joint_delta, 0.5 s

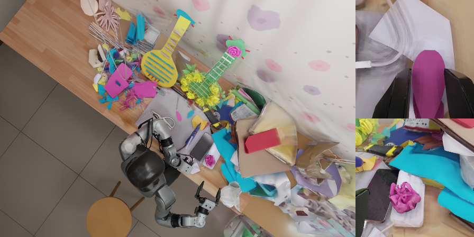R joints 19 -20 -63 -37 35 38 70, 175 -274 185, 88 40 -26, 40 -91 -6, 82. L joints -87 11 -100 -11 -100 23 42, 140 -140 27, 15 -59 -79, -96 -27 2, 25. Camera 219 21 1373, 5 6 -100, 74 -67 0

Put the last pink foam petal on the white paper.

L498501502497497501501518
